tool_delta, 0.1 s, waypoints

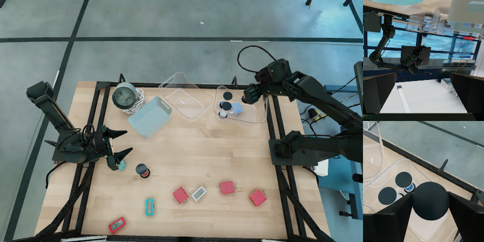R 322 727 489, -32 78 53, 86 1 51, 46. L -214 760 256, 92 5 39, -39 14 91, 80. Camera 935, 1 91 41, 100 -1 0

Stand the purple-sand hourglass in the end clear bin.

R470534496491500511455 L500500500500500500500
